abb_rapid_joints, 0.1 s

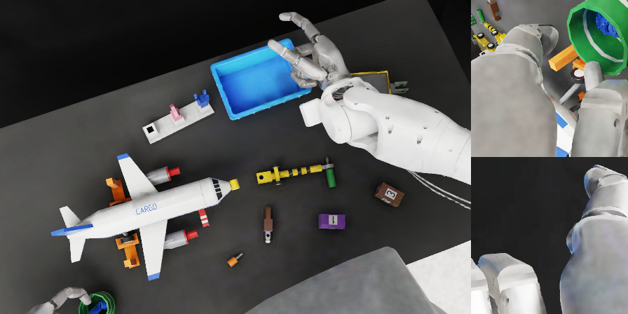R joints 63 -42 5 76 -3 -32 21, 606 -152 196, 63 78 7, -66 49 57, 94, tips -57 -47 197, -57 -158 195, -19 -80 96, 0 -82 92, 20 -88 81. L joints -23 -34 121 97 -130 50 33, 243 368 83, -18 -70 -69, 86 23 -46, 35, tips -44 79 197, -42 121 197, -17 78 100, 1 80 93, 21 83 84. Camera 256 60 998, 19 -7 -98, -35 -94 0
T_ROB_R: MoveAbsJ [62.8,-42.1,4.9,75.7,-3.1,-32.2,20.5], vmax, fine, tool0;
T_ROB_R: g_MoveTo 94.0;
T_ROB_R: Set_thumb [-57.1,-47.1,197.5];
T_ROB_R: Set_index [-56.5,-157.7,195.3];
T_ROB_R: Set_middle [-19.2,-79.8,96.3];
T_ROB_R: Set_ring [0.2,-82.1,92.4];
T_ROB_R: Set_little [20.0,-87.5,80.8];
T_ROB_L: MoveAbsJ [-22.8,-33.6,121.2,96.6,-130.2,49.6,33.1], vmax, fine, tool0;
T_ROB_L: g_MoveTo 34.6;
T_ROB_L: Set_thumb [-44.2,78.8,196.9];
T_ROB_L: Set_index [-42.1,120.7,197.5];
T_ROB_L: Set_middle [-16.7,78.4,100.2];
T_ROB_L: Set_ring [1.1,79.7,92.8];
T_ROB_L: Set_little [20.8,82.5,84.4];

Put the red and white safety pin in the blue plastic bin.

T_ROB_L: MoveAbsJ [-23.1,-33.5,121.9,97.6,-129.8,50.5,32.8], vmax, fine, tool0;
T_ROB_L: g_MoveTo 37.4;
T_ROB_L: Set_thumb [-44.1,79.0,196.8];
